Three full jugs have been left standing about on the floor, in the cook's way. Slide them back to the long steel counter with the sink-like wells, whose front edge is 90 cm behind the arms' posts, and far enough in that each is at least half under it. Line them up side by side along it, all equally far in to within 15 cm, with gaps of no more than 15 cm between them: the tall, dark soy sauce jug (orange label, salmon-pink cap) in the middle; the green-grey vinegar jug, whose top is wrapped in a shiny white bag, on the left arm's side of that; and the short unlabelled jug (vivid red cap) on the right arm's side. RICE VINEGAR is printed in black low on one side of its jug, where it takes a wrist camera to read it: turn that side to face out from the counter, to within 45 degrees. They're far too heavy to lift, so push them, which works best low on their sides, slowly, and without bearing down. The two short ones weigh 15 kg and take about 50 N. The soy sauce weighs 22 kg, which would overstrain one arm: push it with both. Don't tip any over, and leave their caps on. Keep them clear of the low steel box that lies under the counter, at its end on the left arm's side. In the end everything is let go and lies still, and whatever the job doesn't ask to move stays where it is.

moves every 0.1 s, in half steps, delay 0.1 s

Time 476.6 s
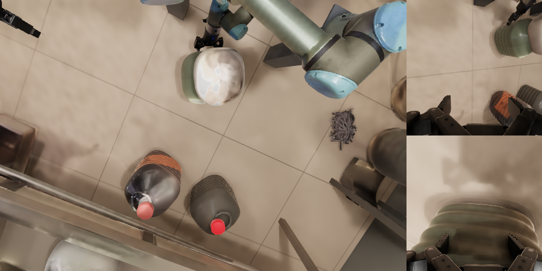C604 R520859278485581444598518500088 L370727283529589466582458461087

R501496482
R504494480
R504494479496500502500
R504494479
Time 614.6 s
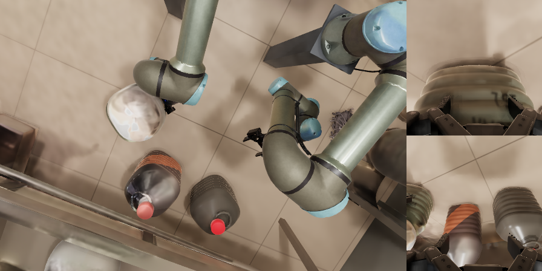C604 R562771168446572457562500422087 L453857211450583475544499410087

L482484480
L477484478
L500500500500500500500
L500500500
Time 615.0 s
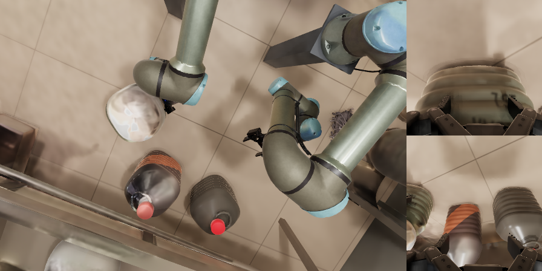C604 R562771168446572457562500422087 L453857212450583475544499410087

L508500503
hold
hold
L493492494498498501500
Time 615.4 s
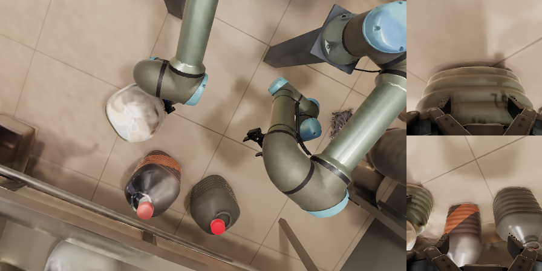C604 R562771168446572457562500422087 L453857212450583475544499410087

L486484489497496503500
L486484489
L489488490
L486488489
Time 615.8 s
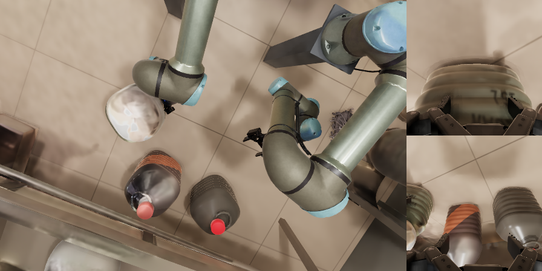C604 R562771168446572457562500422087 L452856211450582474546499411087

L485486487
L483486486
L482484484
L481484482
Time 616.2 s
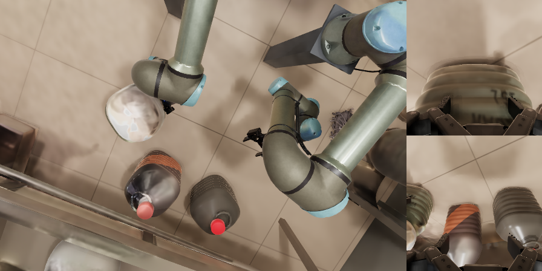C604 R562771168446572457562500422087 L452856211450583474546500411087

L481484482
L479482479
L476484480
L474482477
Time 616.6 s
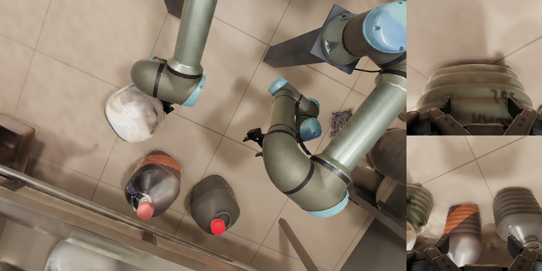C604 R562771168446572457562500422087 L451856212450583474546500411087

L470482478
L472480477496498502500
L470482478
L500500500500500500500
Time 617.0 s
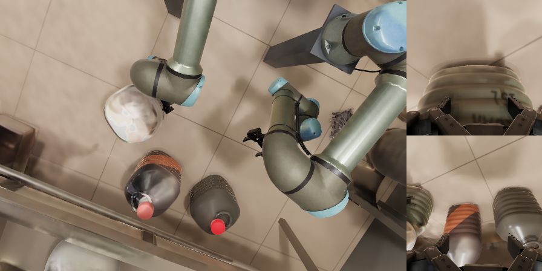C604 R562771168446572457562500422087 L451855211450583474546500411087

L500500500
L512500503
L504500500
hold
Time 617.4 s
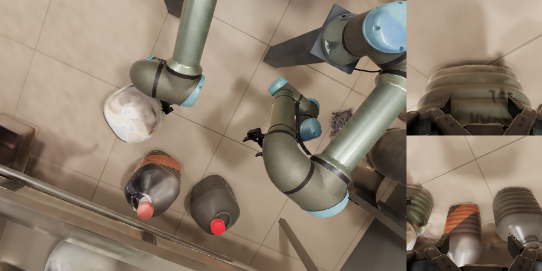C604 R562771168446572457562500422087 L451855212450583475546500411087

L493490494496496502500
L487484491496494502500
L487484491
L490490492
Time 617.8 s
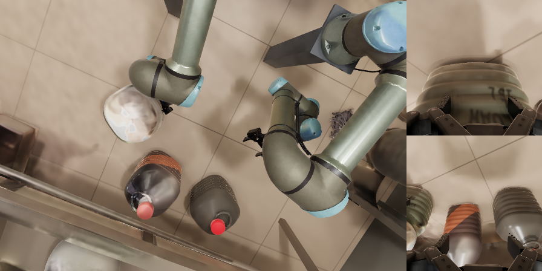C604 R562771168446572457562500422087 L450853211451582472548500413087

L490490492
L487490491
L486488489
L483488488
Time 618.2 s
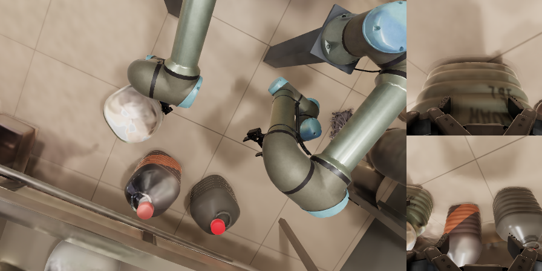C604 R562771168446572457562500422087 L450853211451583472549500413087

L483486486
L480486485
L479486483
L481486482
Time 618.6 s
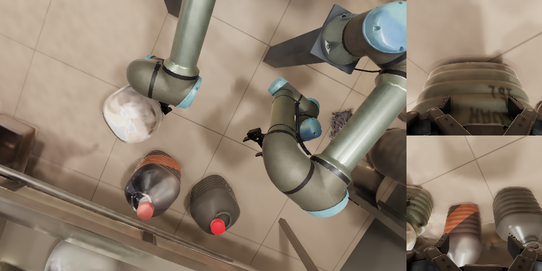C604 R562771168446572457562500422087 L449853211451583473549500413087

L476486480
L475482478495500504500
L469484479
L473482479497498503500
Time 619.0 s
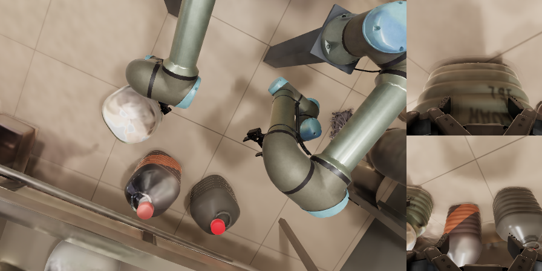C604 R562771168446572457562500422087 L448853211451583473549500413087

L469484479
L500500500500500500500
L500500500
L507500501
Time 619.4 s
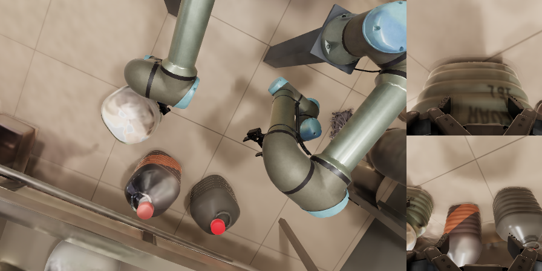C604 R562771168446572457562500422087 L447853210452583473550500413087

hold
hold
L495492498498498501500
L486484493497496503500
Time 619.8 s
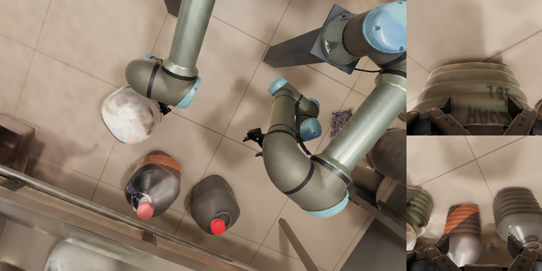C604 R562771168446572457562500422087 L447853210451583472550500413087

L483484492
L485488491
L485486491
L482484490
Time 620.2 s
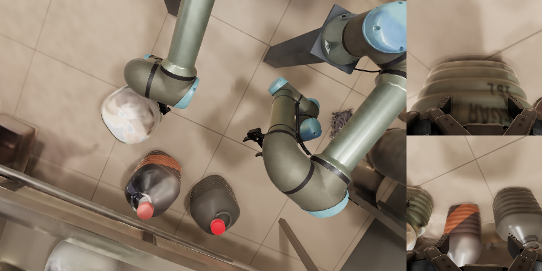C604 R562771168446572457562500422087 L446852210451583471551500414087

L481484487
L477484484
L475482478
L471482480
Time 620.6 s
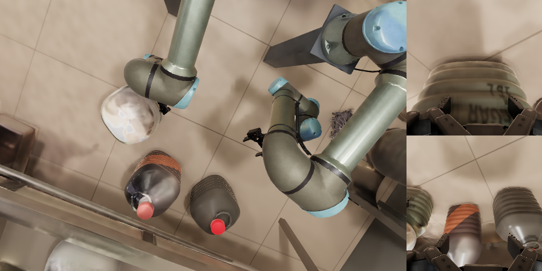C604 R562771168446572457562500422087 L446852211451583472551501414087

L475482478
L469482479498498501500
L500500500500500500500
L500500500
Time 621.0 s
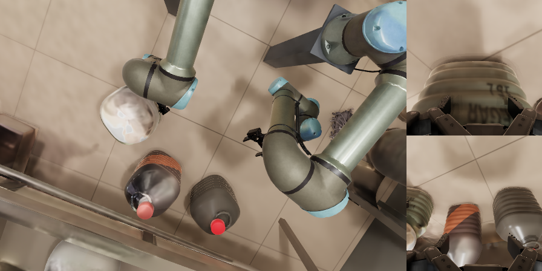C604 R562771168446572457562500422087 L445851210452583472552501415087

L514506502
L510506502
L507506506
L494494501498498501500
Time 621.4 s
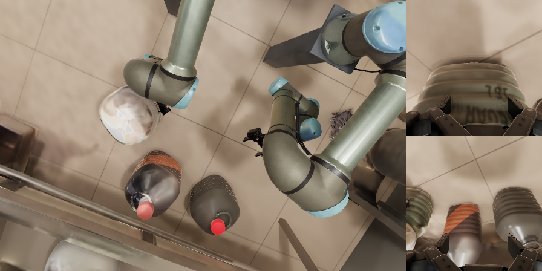C604 R562771168446572457562500422087 L447852210451583472552501414087

L485486496496496502500
L482486495
L487488495
L490490493
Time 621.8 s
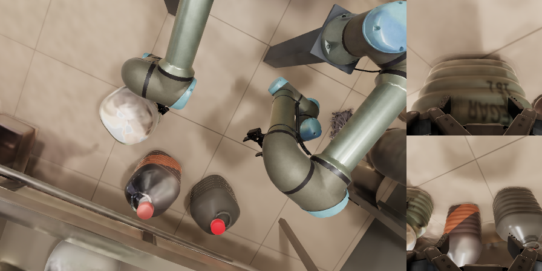C604 R562771168446572457562500422087 L445850210452582470553500415087

L490490492
L487490491
L486490489
L483488488
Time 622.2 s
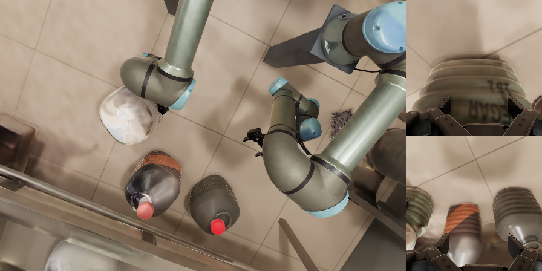C604 R562771168446572457562500422087 L445850210452583470553500415087

L483488486
L480486485
L482484484498500501500
L474482477
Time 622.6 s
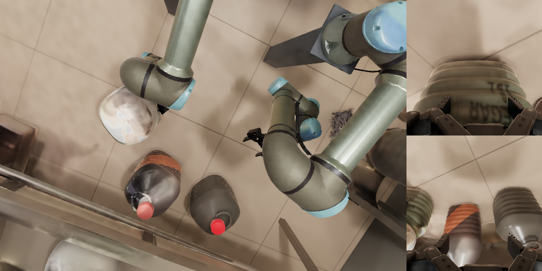C604 R562771168446572457562500422087 L444850210452583470553501415087

L474484481498498501500
L471480476
L468484477
L474480477495498502500
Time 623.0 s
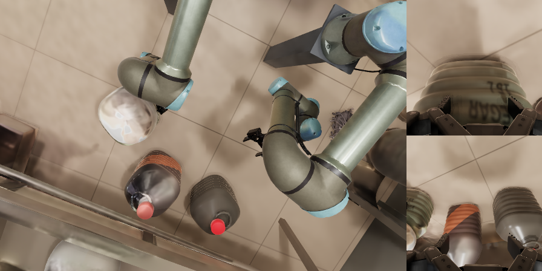C604 R562771168446572457562500422087 L443850211453583471554501416087

L468482477
L472480477495498502500
L468482477496496502500
L500500500500500500500
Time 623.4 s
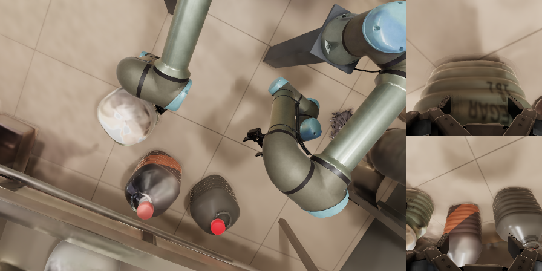C604 R562771168446572457562500422087 L442850210454583470555501417087

L500500500
L508502503
hold
hold
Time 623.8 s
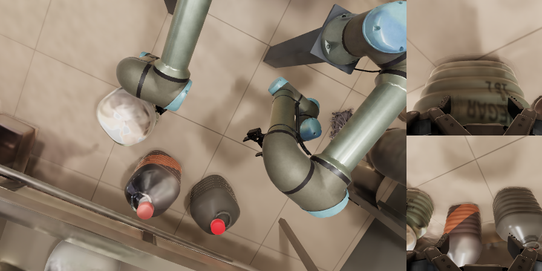C604 R562771168446572457562500422087 L442849210454583470555501417087

L493492499498498501500
L484486494495496504500
L482486495497496503500
L486488493
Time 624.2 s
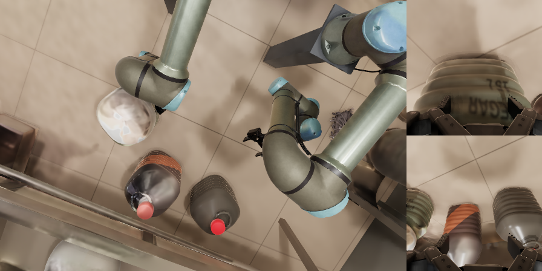C604 R562771168446572457562500422087 L441848210453582468557500418087

L487490495
L485486491
L483486488
L481486487
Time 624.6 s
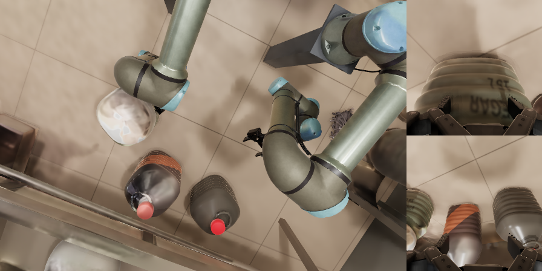C604 R562771168446572457562500422087 L441848211454583469557501418087

L478484479
L476484480
L500500500500500500500
L500500500
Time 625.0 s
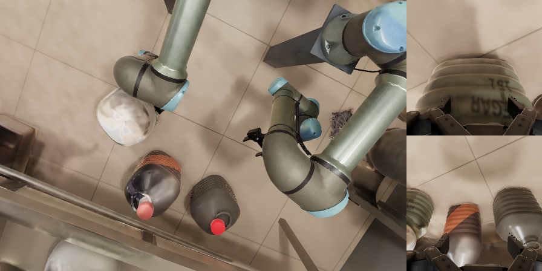C604 R562771168446572457562500422087 L440848211454583469557501418087

L506500504
L503500503
hold
L504510505498500501500
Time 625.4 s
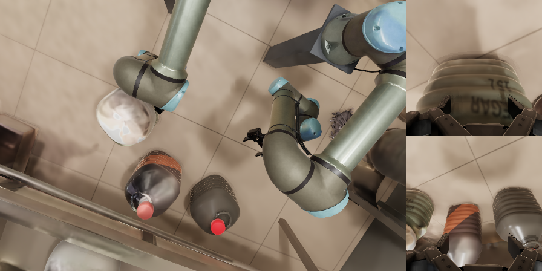C604 R562771168446572457562500422087 L441848211454583469557501418087

L508522507
L509532511496500502500
L507530510
L504530509
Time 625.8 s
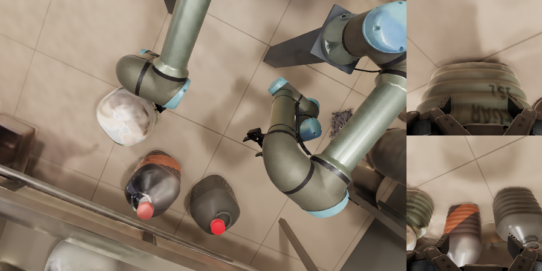C604 R562771168446572457562500422087 L442852212453582468557500418087

L501532506
L501536506
L500530504
L491516500
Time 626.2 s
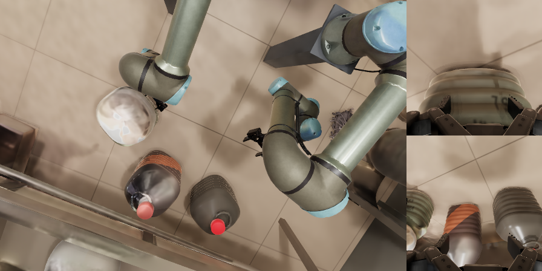C604 R562771168446572457562500422087 L442858213453582467557500418087

L483506492
L479494488
L480488485
L483484488
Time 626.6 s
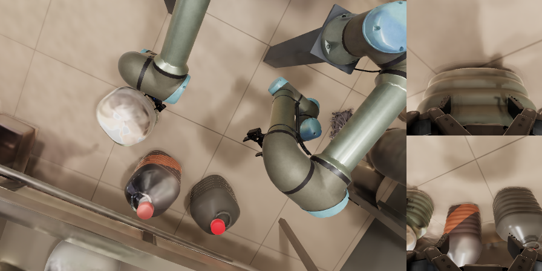C604 R562771168446572457562500422087 L439858212453582468557500418087

L487488491
L487488491
L485486487
L483486486
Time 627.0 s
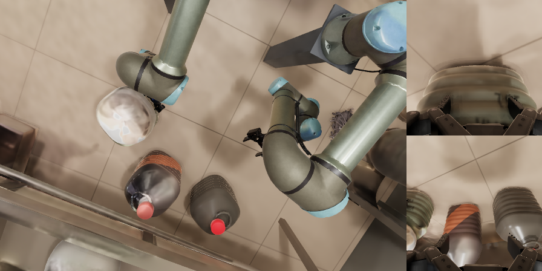C604 R562771168446572457562500422087 L439857212454583468557500418087

L482484484
L479484483
L480484480
L478482479495500504500
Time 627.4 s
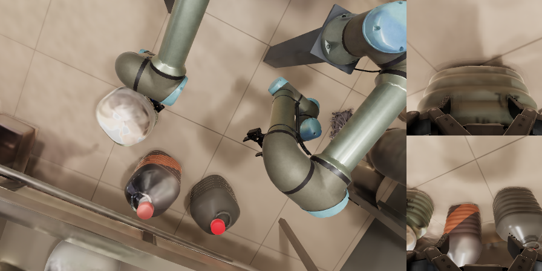C604 R562771168446572457562500422087 L438857212454583469557501418087

L477482478495500504500
L477480478495500504500
L478480479
L478482481
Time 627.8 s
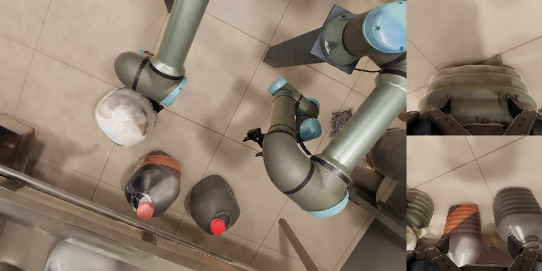C604 R562771168446572457562500422087 L437857211454583468558501418087

L476480480495498502500
L475480478
L475478478
L477480478
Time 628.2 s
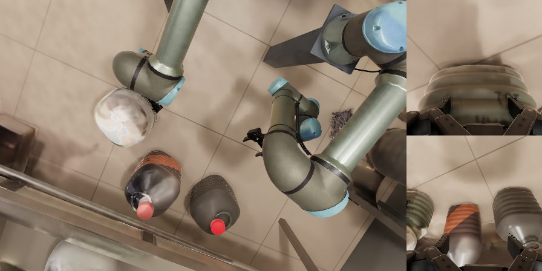C604 R562771168446572457562500422087 L436857211455583468559501419087

L475480478496500502500
L474480477
L474478477495498504500
L474478477495498504500
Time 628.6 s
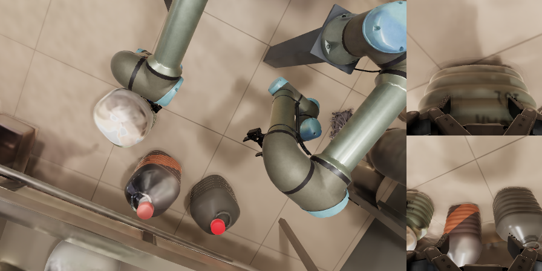C604 R562771168446572457562500422087 L435856211455583468560501420087

L474478477495498504500
L477480478
L477480478
L475478478495498502500
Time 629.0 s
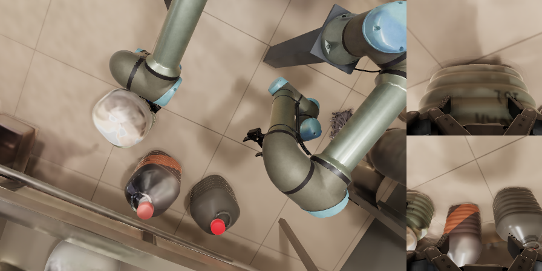C604 R562771168446572457562500422087 L433856210455583467561501421087

L473478479495498502500
L473476479495498502500
L475478478
L470478476
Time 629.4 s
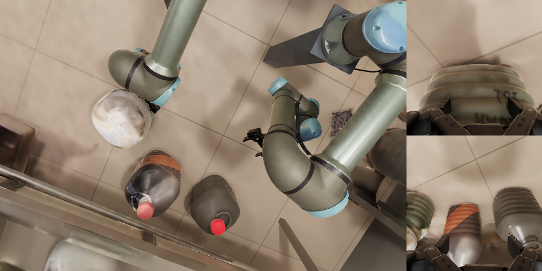C604 R562771168446572457562500422087 L433855210456583466562500421087

L467476471495498504500
L463476473495498504500
L466476474495498504500
L462476473495496504500
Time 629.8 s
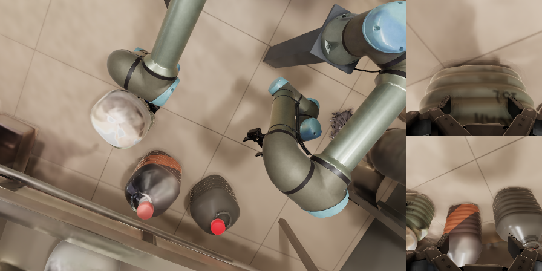C604 R562771168446572457562500422087 L431855210456583466562501422087

L466476474495498504500
L467478475
L500500500500500500500
L500500500
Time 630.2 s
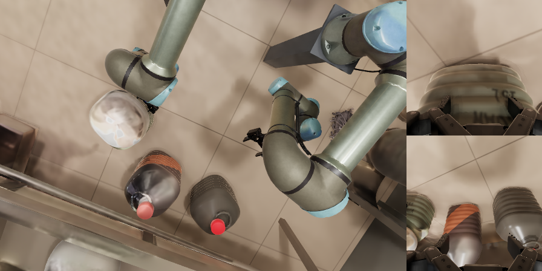C604 R562771168446572457562500422087 L430854209457583465564501423087

L507502506
L506502504
L503502503
L494492496498496501500
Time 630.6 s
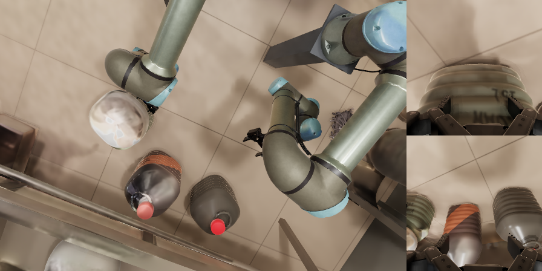C604 R562771168446572457562500422087 L430854209457583465563500423087

L482484490497492503500
L481482491496494502500
L484484490
L482482489
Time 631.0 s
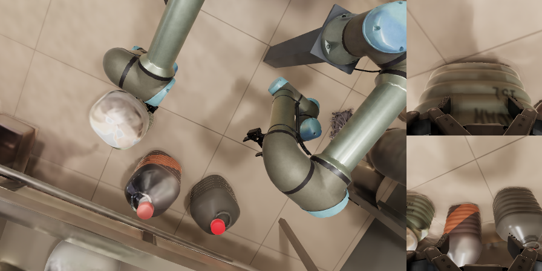C604 R562771168446572457562500422087 L430853209458583463566500425087

L482482484
L481482482
L480482480
L477480478
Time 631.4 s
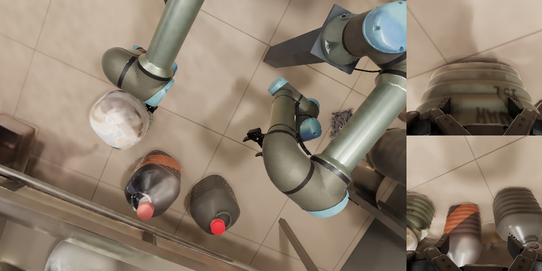C604 R562771168446572457562500422087 L430854210458583464566500425087

L471476469
L470480472
L472478471
L469480470497498503500
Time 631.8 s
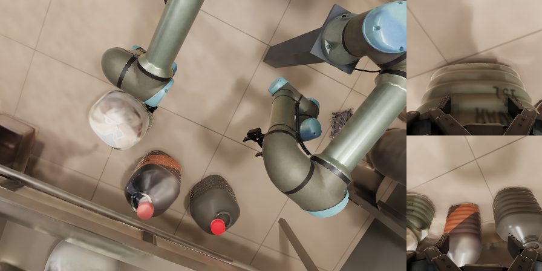C604 R562771168446572457562500422087 L428853209458583464566500425087

L472476471
L467480471
L466476469495498504500
L465480472
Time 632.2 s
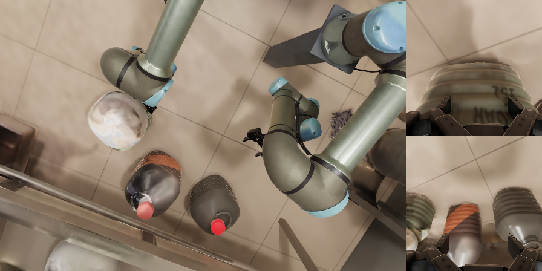C604 R562771168446572457562500422087 L428853209458583464566500425087

L468476473495498504500
L465478472497496503500
L468476473495498502500
L467478471496496502500
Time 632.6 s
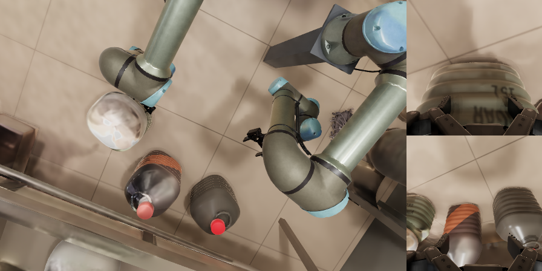C604 R562771168446572457562500422087 L427852208459583463567501426087

L468476473495498502500
L465480472495496502500
L500500500500500500500
L500500500
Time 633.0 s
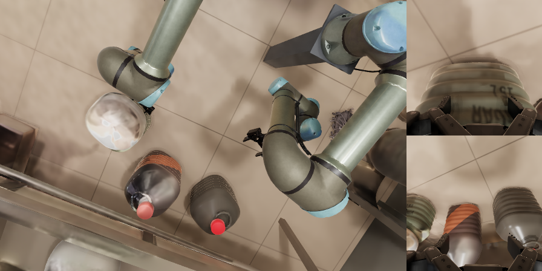C604 R562771168446572457562500422087 L425852207460583462569500427087

L509502505
hold
hold
L490490493497498503500
